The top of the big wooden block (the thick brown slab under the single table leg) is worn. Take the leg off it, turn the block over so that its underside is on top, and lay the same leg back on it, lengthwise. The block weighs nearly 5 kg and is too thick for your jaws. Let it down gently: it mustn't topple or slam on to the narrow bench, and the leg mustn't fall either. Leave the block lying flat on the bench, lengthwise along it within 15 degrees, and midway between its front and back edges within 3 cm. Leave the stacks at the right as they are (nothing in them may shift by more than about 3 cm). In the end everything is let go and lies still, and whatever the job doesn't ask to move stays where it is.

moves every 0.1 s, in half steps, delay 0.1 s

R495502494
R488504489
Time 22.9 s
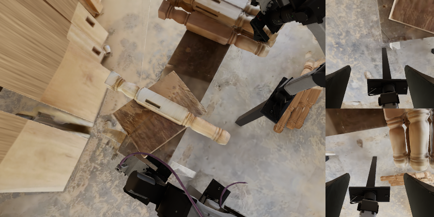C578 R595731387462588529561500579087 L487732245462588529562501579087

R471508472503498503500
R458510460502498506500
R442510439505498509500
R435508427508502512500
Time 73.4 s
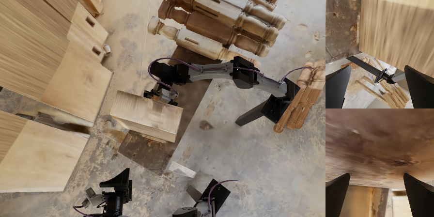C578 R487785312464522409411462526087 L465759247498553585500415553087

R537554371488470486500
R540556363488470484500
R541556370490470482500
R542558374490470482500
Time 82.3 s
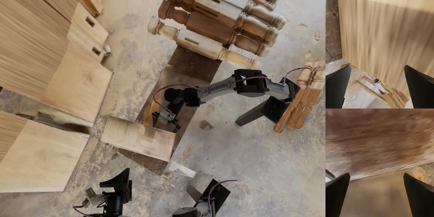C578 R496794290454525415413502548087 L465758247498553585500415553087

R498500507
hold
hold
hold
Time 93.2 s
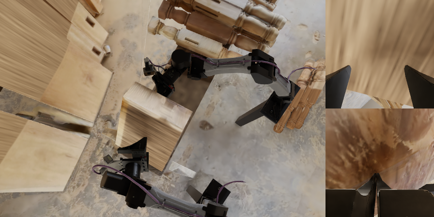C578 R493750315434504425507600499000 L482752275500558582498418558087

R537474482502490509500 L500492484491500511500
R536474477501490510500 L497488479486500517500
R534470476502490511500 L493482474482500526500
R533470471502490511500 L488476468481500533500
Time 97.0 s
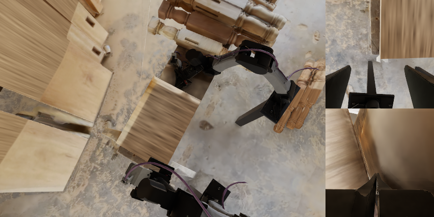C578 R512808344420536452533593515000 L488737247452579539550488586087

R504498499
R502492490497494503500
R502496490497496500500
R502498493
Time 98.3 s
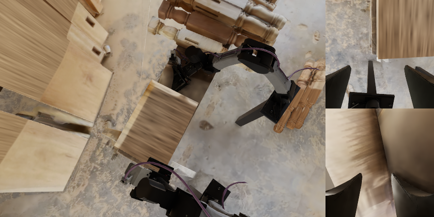C578 R512805344422537450534593515037 L488737247452579538550489586087

R513532502512498490480
R512526508512498492478
R509518513510498494488
R510514521510498494490
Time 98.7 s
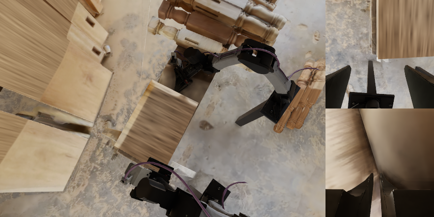C578 R514809344425543450539590519002 L488737247452579538550489586087

R510508531508500493500
R515506539508502493500
R522506547509502495500
R525506557509504495500
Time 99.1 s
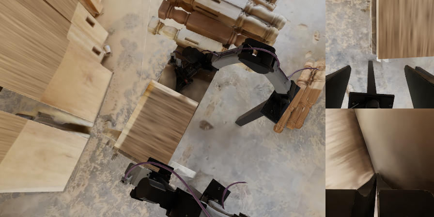C578 R516809345428546447541589522000 L488737247452579538550489586087

R526506564507506496500
R526504570509506498500
R527504572510508497500
R524504564510508497500
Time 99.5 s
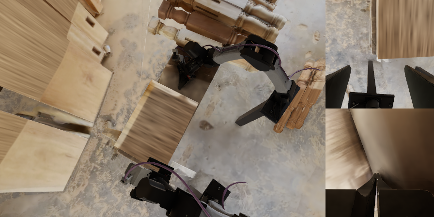C578 R519809351429547447542588522000 L488737247452579538550489586087

R519504555510508497500
R512494545509506498500
R507484539510506499500
R507456539508506501500
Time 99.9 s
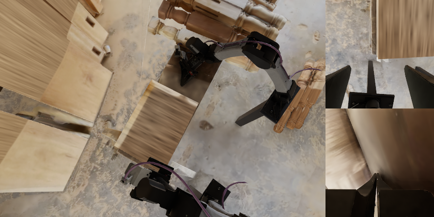C578 R522809355430549447544587522000 L488737247452579538550489586087

R504428539510506502500
R504396544514506507514
R499368551519504513506
R511366562534500515509
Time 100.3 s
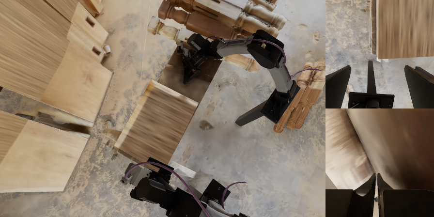C578 R525801357433554449551583521008 L488737247452579538550489586087

R523380573547498515500
R543406584566494515520
R554426593579492512516
R562434600587492509524
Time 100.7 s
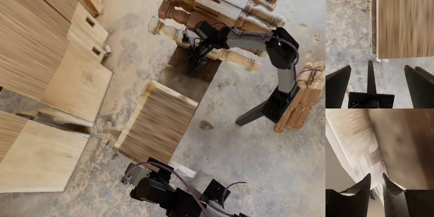C578 R532787365434564460550577540026 L488737247452579538550489586087

R566438604593490507516
R573442603593490504523
R582450601592492500516
R592460598588494495524
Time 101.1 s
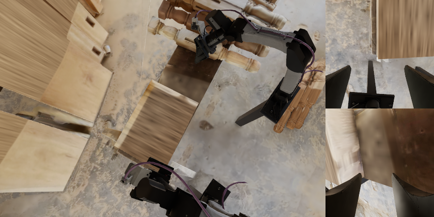C578 R541777379431572488543554572056 L488737247452579538550489586087

R595468595586494489516
R588470590580496489520
R580468584574496491512
R566476565556498491510
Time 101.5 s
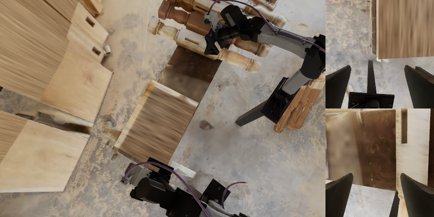C578 R552771391433572515541520589083 L488737247452579538550489586087

R553484549542498490500
R537494531526500493500
R528498521515502495500
R523496515509502498500
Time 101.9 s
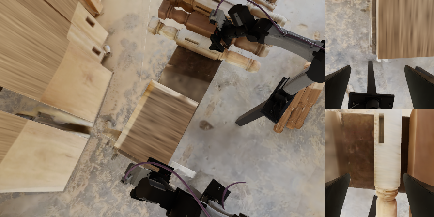C578 R556769396434571524540505592086 L488737247452579538550489586087

R520494511507502499500
R519494510504504499500
R518494508
R514494507
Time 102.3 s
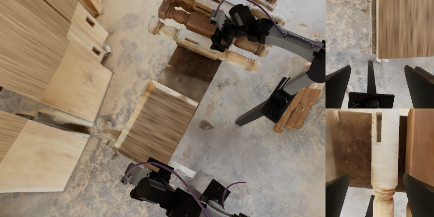C578 R558769396434571526540504592086 L488737247452579538550489586087

R508498503
R506502500
R503502500
hold
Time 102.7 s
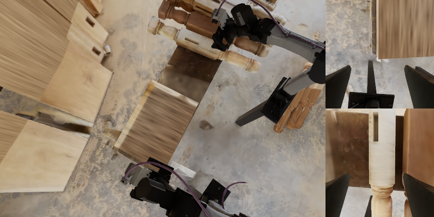C578 R559768397435571527540503591086 L488737247452579538550489586087

hold
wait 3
R493514504
R487530509501500502500
R474566519
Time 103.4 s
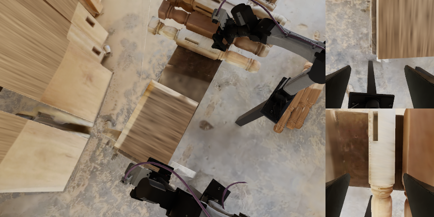C578 R558768398433569528541502591086 L488737247452579538550489586087

R467602523499500498500
R467628523495500494500
R469632519493500492500
R466608516495500494500
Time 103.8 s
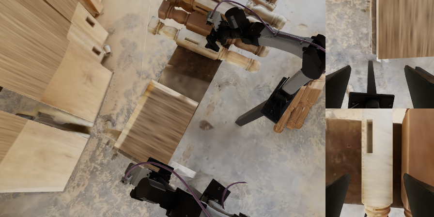C578 R552782403432567530541501591086 L488737247452579538550489586087

R464592513496500495500
R467576507496500495500
R469568503496500495500
R472550501
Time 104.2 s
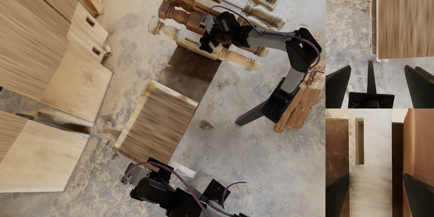C578 R548794406433568530541500591086 L488737247452579538550489586087

R474536501
R477520501
R479512500
R479508500
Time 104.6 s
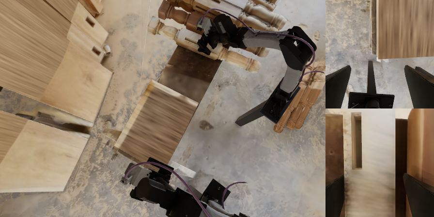C578 R547798406434569530541500591086 L488737247452579538550489586087

R480508499
R480508499
R480508499
R483506499
R486498502
